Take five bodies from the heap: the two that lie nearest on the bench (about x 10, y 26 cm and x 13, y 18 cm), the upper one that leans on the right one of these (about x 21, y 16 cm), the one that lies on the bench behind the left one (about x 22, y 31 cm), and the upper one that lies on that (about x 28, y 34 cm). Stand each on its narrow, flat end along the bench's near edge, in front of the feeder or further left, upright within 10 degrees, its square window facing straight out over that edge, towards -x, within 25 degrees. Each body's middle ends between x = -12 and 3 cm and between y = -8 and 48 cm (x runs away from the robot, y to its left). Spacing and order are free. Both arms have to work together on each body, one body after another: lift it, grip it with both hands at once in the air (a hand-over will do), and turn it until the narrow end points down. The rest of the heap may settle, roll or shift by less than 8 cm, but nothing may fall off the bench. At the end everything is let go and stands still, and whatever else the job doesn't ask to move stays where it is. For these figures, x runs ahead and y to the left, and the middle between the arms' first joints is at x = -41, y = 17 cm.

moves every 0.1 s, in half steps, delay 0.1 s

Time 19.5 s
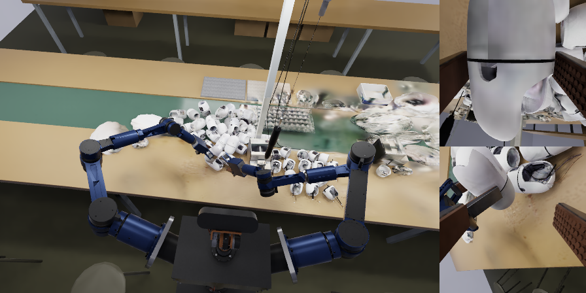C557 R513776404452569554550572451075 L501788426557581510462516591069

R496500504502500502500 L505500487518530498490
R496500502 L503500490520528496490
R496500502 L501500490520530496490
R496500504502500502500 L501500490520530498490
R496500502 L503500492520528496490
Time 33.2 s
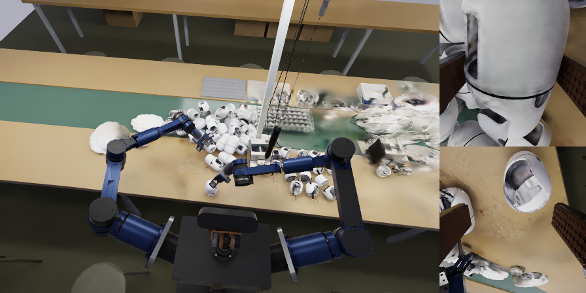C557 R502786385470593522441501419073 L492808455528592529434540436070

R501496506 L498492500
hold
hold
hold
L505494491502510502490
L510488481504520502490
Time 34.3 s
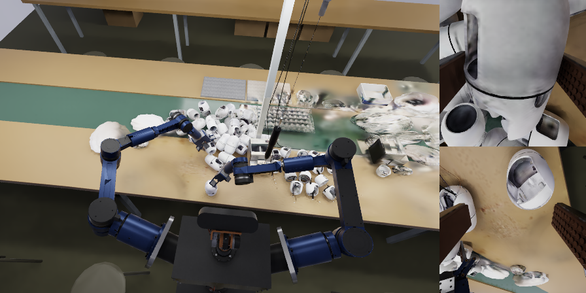C557 R503786386470593522441501419073 L495803449534590526419542459070

L508486479510534499490
L508486481510534499490
L508486481512536497490
L508486479512534497490
L506488479510532497490
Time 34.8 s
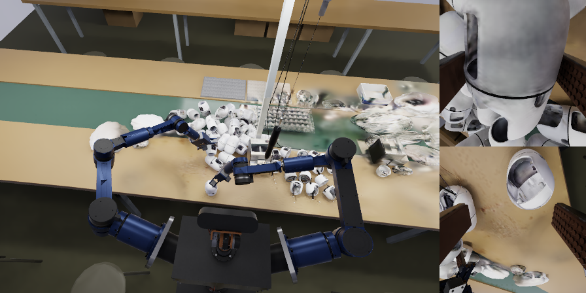C557 R502786386470593522441501419073 L498798443544587521412546495070

L510486481512534497490
L508486479514534497490
L508488479514534495490
L508488479514532495490
L508486479514532495490
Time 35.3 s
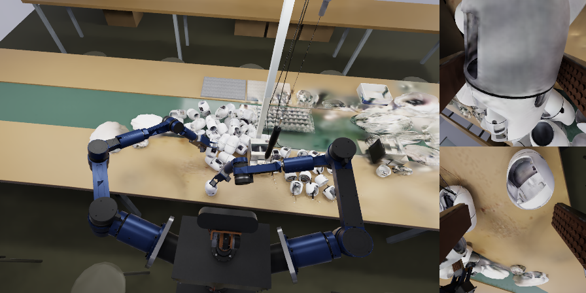C557 R502786386470593522441501419073 L501794437554583516418548531070

L508486479513532493490
L508488481513532493490
L508488479515532492490
L508486479515530492490
R504492502502504504500 L508486479515530492490
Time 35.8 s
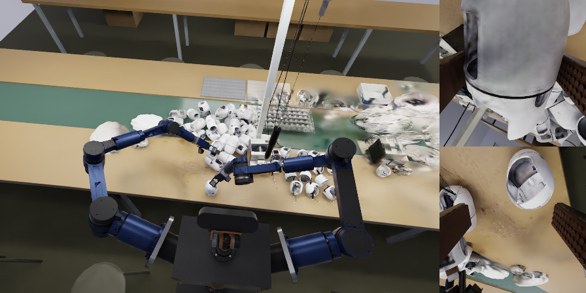C557 R502786386470593522441501419073 L504790431563577508436546562070

R509484505503508506500 L510486479517530490490
R511480507503514510500 L508488479517530490490
R511478509506520516500 L508488479517530490490
R515478509508522515500 L508486481519528490490
R515478509507522513500 L508488479519528490490
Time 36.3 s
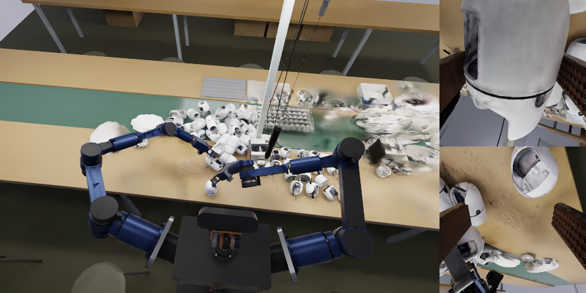C557 R505781388465589530431498427073 L506786425571570501463537585070

R513478509505520514500 L510488479519528490490
R513478509506520516500 L510486479519528490490
R513478509508520515500 L508486479519528490490
R513480507505520514500 L508486479521526488490
R513480507505520514500 L510486479521526488490
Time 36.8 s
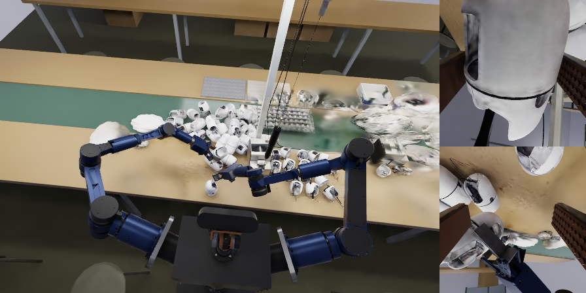C557 R508774390460581543419491442073 L509782419577563493492521598070

R513478509508520515500 L508486479519526490490
R513478509508520515500 L508484481521524488490
R513478509505520514500 L510484481523524488490
R513478507505520514500 L508486481523522488490
R513478507506520516500 L508484481523522488490
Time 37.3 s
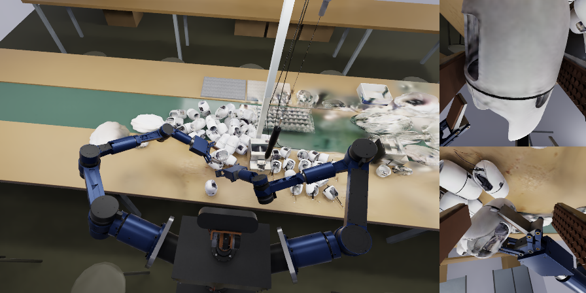C557 R511768393459572556411481459073 L512778414582556486518498598070

R513480505506520516500 L508484479523522488490
R513480507508520515500 L510484481523522488490
R511478507508520515500 L508484481521520490490
R511480505505520514500 L508484481521518490490
R508482503503514510500 L508486483515512492490
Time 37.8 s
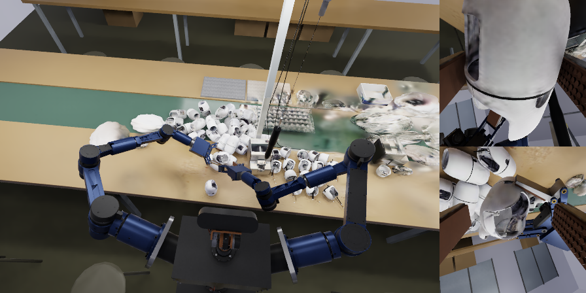C557 R516762396462562569408470476073 L514774409584550481536474589070

R508484503503510508500 L507486485508506495490
R504490504502506504500 L503492492
hold
hold
hold
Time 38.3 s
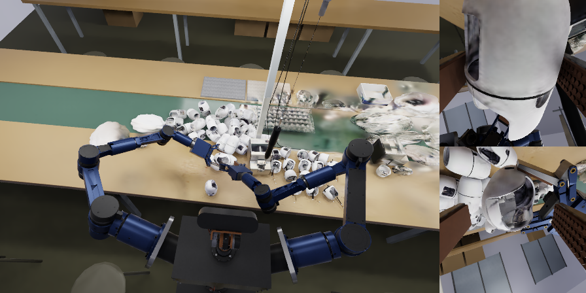C557 R517759396464559572408467482073 L515772406585549479540468586070

hold
R499510506
R495518515498498502500
R493520515
R496520519
R492518519
R490518517
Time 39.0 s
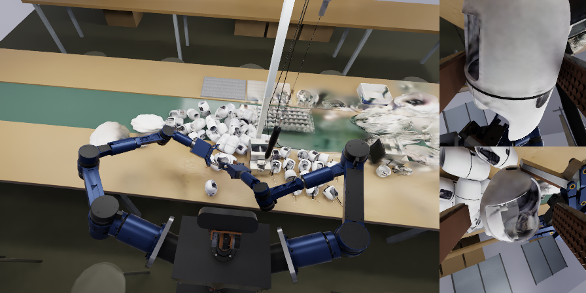C557 R516763400463559572408465482073 L515772406585549479540468586070

R490518517
R490518519
R490516519500500502500
R490516519
R495512511
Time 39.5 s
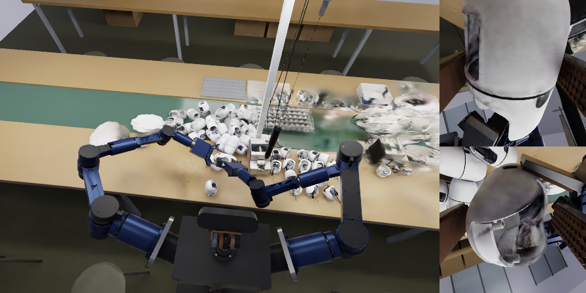C557 R513768406463559572408465482074 L515772406585549479540468586070

R498504502500500500493
R500500500500498500493
R500500500500500500487
R500500500500500498487
R498500498500498500493
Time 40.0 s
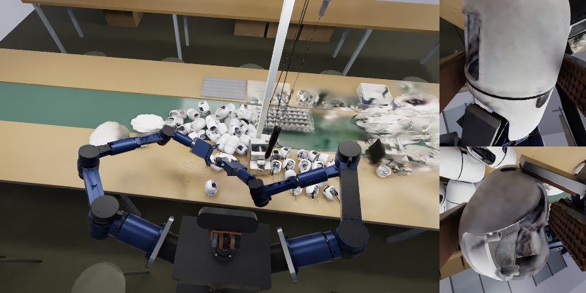C557 R512769406462559571409464481069 L515772406585549479540468586070

R500500500502500500493
R502502500500500500493
hold
hold
hold
L498500502500500500514
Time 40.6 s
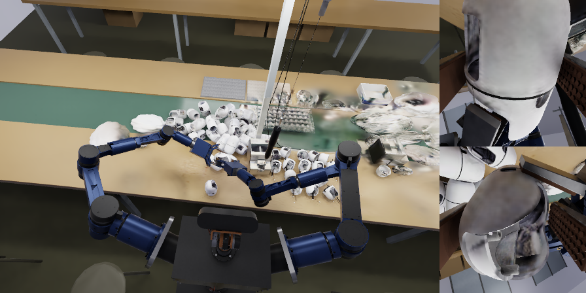C557 R512769407462559572409464481068 L515772406585549479539468586070

L498500500500500500506
L500500500498500500505
hold
hold
hold
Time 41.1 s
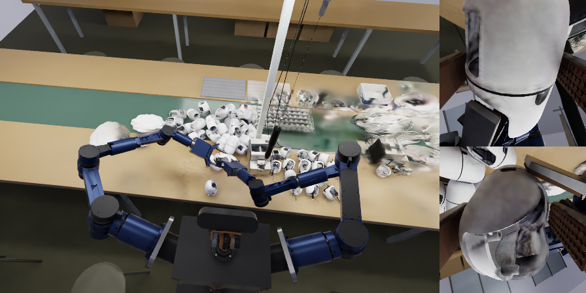C557 R512769406462559571409465481068 L515772406585548479540468586074

hold
R508508499 L490500505
R516516498 L479498508
R518520496 L475500513
R518522494 L477502516
R513524491497496494490 L484506520498496502500
R509524487495492490490 L490512523496494504500
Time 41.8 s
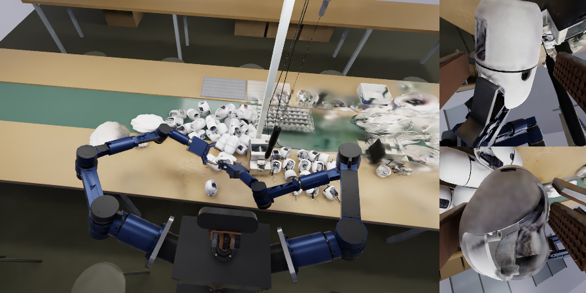C557 R515774405462560571408465480068 L510772408585548479540468586074

R505520485495492492490 L500514522495490507500
R503520486495492492490 L506516520493488509500
R502522484495490490490 L510516517493488509500
R502522482493490491490 L512516519493486509500
R500520484493490491490 L512516519493486509500
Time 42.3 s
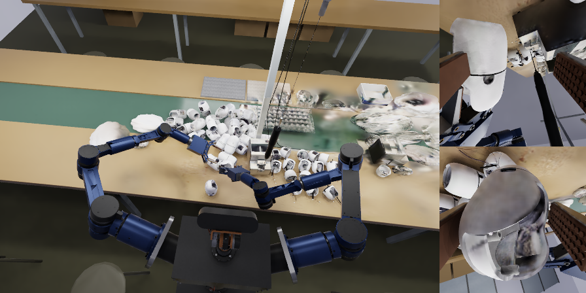C557 R516779401461566564408472473068 L510776414583554485532477592074

R501518486495490490490 L512514517495486509500
R500520484495490490490 L512514517495486509500
R500522482495490490490 L512516519495484509500
R500520484495492492490 L512516517495484509500
R500520484493490493490 L512514515495484509500
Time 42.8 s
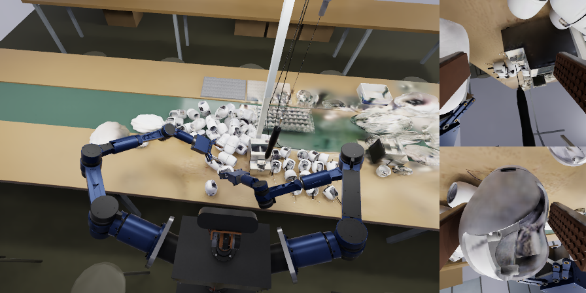C557 R517785396462573557408479466068 L513781421580560495518485597074

R500520484493490491490 L512514517495484509500
R500518484495492490490 L512514517495484509500
R500520482495490490490 L514516517497484508500
R500522482495490490490 L514516517497484508500
R500520484495490492490 L512516517497482508500
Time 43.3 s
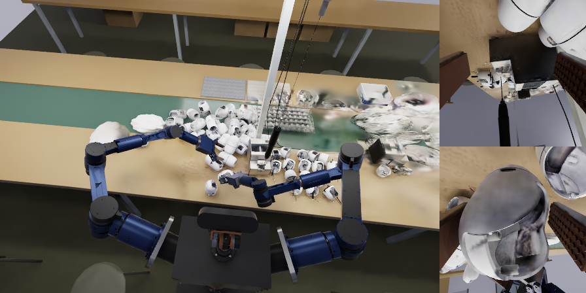C557 R517791391464579549410485458068 L516785425574567504503491600074

R500520484493490493490 L512514517499482508500
R500520484493490491490 L512514517499482508500
R498518484495490490490 L512514515497482508500
R499518486495490490490 L512512515499480508500
R499518486493490491490 L512512515499478508500
